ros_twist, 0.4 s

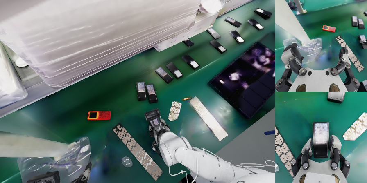R 349 -46 27, 55 -14 -82, -18 -98 5, 56. L 363 335 217, 80 -24 -55, -29 -96 0, 120. Camera 280 119 768, 36 -23 -91, -52 -86 1

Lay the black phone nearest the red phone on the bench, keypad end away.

right_twist: {linear: {x: 0.000, y: 0.002, z: -0.023}, angular: {x: 0.00, y: 0.00, z: 0.00}}
right_gripper: {position: 0.016}
left_twist: {linear: {x: 0.000, y: 0.000, z: 0.000}, angular: {x: 0.00, y: 0.00, z: 0.00}}
left_gripper: {position: 0.120}
